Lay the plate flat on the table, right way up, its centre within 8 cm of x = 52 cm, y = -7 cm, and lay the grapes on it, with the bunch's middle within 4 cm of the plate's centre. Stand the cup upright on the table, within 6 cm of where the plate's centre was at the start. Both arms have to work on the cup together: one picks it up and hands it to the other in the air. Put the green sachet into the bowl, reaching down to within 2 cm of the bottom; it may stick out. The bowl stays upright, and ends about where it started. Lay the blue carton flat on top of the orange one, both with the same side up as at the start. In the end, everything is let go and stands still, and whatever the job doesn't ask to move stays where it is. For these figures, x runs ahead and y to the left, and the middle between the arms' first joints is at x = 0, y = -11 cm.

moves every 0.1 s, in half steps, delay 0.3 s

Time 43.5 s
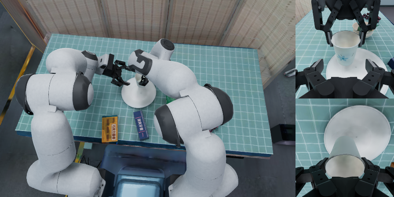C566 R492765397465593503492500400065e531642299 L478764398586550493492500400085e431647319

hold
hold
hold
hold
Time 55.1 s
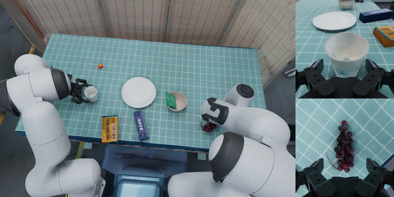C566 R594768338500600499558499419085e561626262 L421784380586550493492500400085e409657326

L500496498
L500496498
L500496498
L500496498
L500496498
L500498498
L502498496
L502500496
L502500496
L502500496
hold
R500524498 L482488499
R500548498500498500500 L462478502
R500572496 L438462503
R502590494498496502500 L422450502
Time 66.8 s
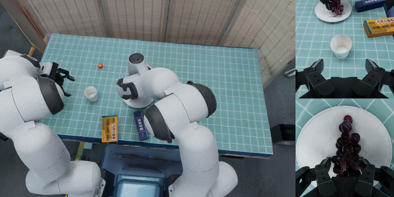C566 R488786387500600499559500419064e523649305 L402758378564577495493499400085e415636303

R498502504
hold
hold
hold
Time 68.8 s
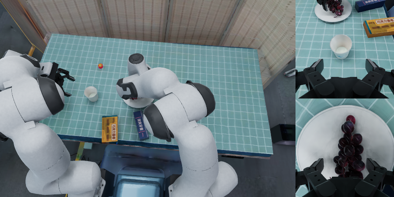C566 R487787388500600499559500419085e523649305 L402758378564577495493499400085e415636303

R514410417502444500491
R522436375502426498491
R531458346502416496500
R538474334504410496500
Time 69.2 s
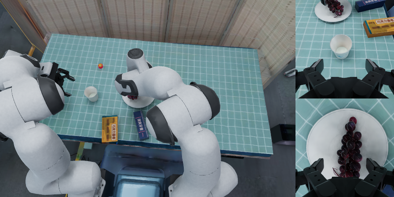C566 R486777387498600499566500425081e526645301 L402758378564577495493499400085e415636303

R538482334506408496500
R539486342508408498500
R539490348508408498500
R538494366510416498500
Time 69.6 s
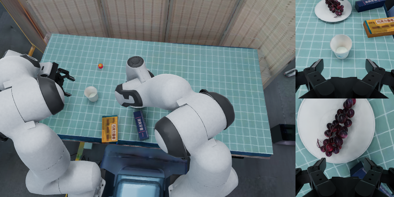C566 R486772368498600497591501459076e531636290 L402758378564577495493499400085e415636303

R536498380510426498500
R532500408508444498500
R527500431508458498500
R520496459508476498500
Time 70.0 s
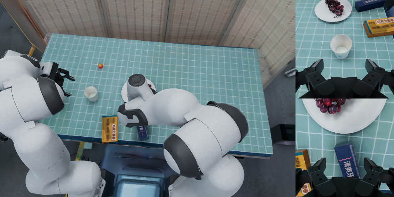C566 R489773347498600496600502503076e535630279 L402758378564577495493499400085e415636303

R515492479508486498500
R514490489508492498500
R512488493508494498500
R512490493506496498500
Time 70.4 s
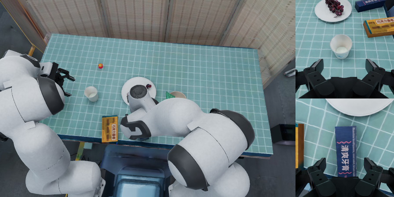C566 R491774337499600497597502523076e537629274 L402758378564577495493499400085e415636303

R512490493506496498500
R512490491506498500500
R510492494
R506494496
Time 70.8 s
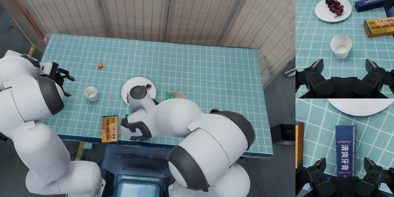C566 R491774337500600497597501525076e537628273 L402758378564577495493499400085e415636303

R504496498
hold
R498502502
R498504502
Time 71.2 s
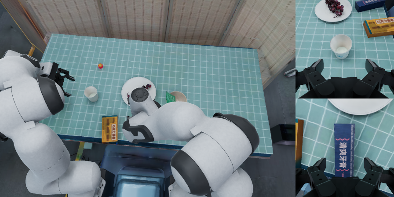C566 R492773336500600500596500527076e538628271 L402758378564577495493499400085e415636303

R498504502
R498504502
R498504502
R498504502
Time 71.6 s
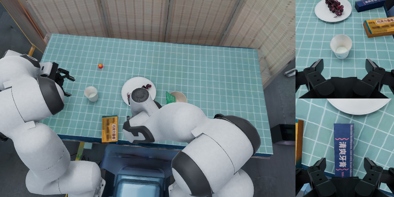C566 R493773336500600500597500526076e538627270 L402758378564577495493499400085e415636303

R498504502
R496504502
R494520502
R492536504498502498500
R492552504
R490562504
R490566504
R490564506
R490556508
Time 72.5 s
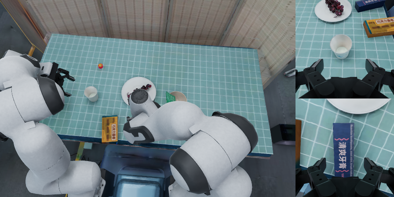C566 R493776336500600500597500525076e537628273 L402758378564577495493499400085e415636303

R488548511
R488532511
R488520511
R488512509
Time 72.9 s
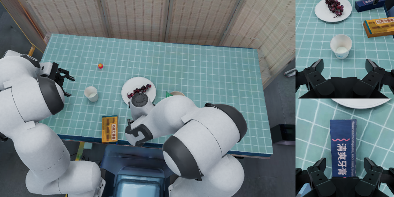C566 R493784335500600500597500525076e534631280 L402758378564577495493499400085e415636303

R490506508
R490506508
R492506506
R496506504
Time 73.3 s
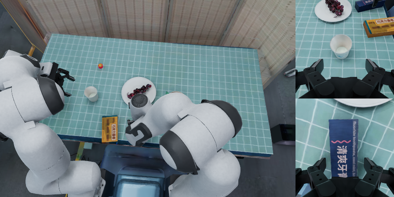C566 R492786336500600499597500525076e532632283 L402758378564577495493499400085e415636303

R498506502
hold
hold
hold
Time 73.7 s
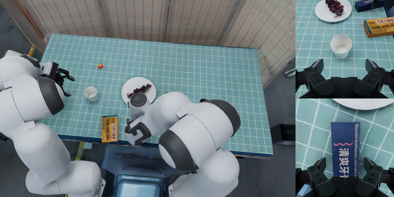C566 R491787336500600499597500525076e532633284 L402758378564577495493499400085e415636303

hold
hold
hold
hold
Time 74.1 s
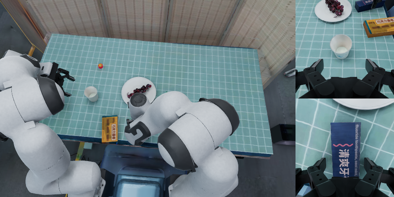C566 R491787337500600499597500525076e531633285 L402758378564577495493499400085e415636303

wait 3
R502496500502500502460
R502496500502500502460
R502498498500500500460
R504498496500500500460
R504500496500502500460
R506500496500502500460
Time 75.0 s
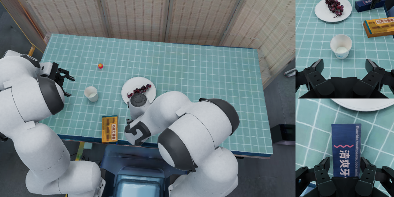C566 R491787337500600500597500525053e531633285 L402758378564577495493499400085e415636303

R506500496500502500460
R506500496500502500460
R506500496
R506500496
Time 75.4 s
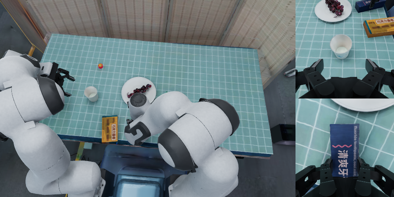C566 R491787337500600500597500525043e531633284 L402758378564577495493499400085e415636303

R506500496
R504500496
R504500496
R504500494
R504500494
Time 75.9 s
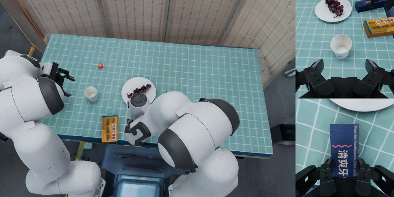C566 R491787337500600500597500524043e532633284 L402758378564577495493499400085e415636303

R504500496
R502500496
hold
R500480498
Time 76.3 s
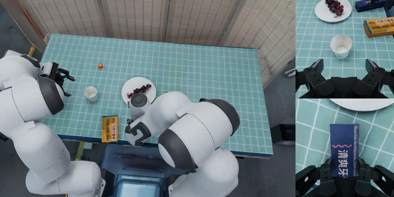C566 R491787337499600500597500524043e532633284 L402758378564577495493499400085e415636303

R498460498
R472432497498502500490
R440406499500504500490
R390412497502510502490
R348426495502516504490
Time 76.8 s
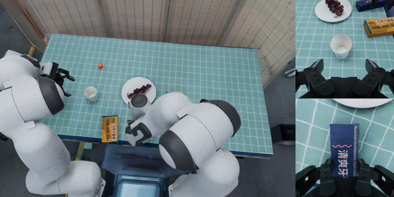C566 R492786336501600499597500524042e532632283 L402758378564577495493499400085e415636303

R321452490500518504490
R311474489498518504490
R328490494498516502490
R344504501496514502490
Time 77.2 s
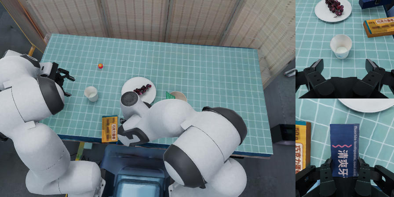C566 R481776334501600501598499519042e533630276 L402758378564577495493499400085e415636303

R378512510496510500490
R403514515496506500490
R433510517
R451506518
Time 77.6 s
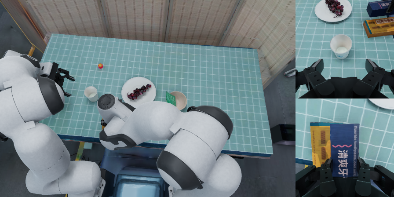C566 R460772330500600501599500510042e528631276 L402758378564577495493499400085e415636303

R463502516
R467498514
R469496511
R469496513
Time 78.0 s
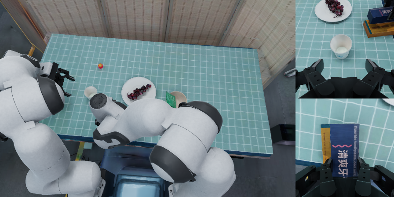C566 R454774330500600500600500508042e524634280 L402758378564577495493499400085e415636303

R469498511
R474500507
R484502503
R494504500
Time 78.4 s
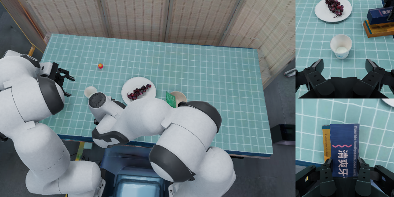C566 R452773331501600500600499508042e523634281 L402758378564577495493499400085e415636303

hold
R504498500
R504496500
R504494500
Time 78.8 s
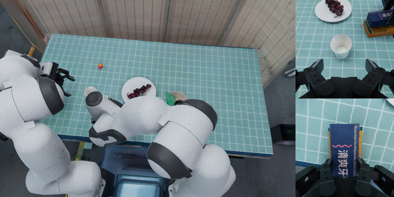C566 R449774332500600499600500508042e522635282 L402758378564577495493499400085e415636303

R504494500
R504494500
R504494500
R504494500
R504494500
R504506500
R502516500
R502526500
R502536498
R500534498
R500532500
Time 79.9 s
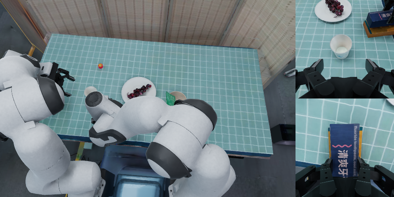C566 R449774332501600499600499508042e522636282 L402758378564577495493499400085e415636303

R498526500
R498520502
R498518502
R498518504
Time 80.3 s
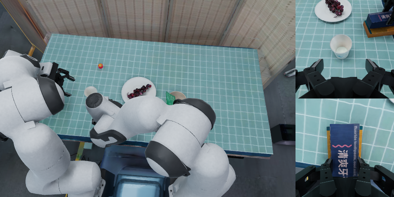C566 R449776331501600499600499509042e521636283 L402758378564577495493499400085e415636303

R500516502
R500514500
R500508500
hold
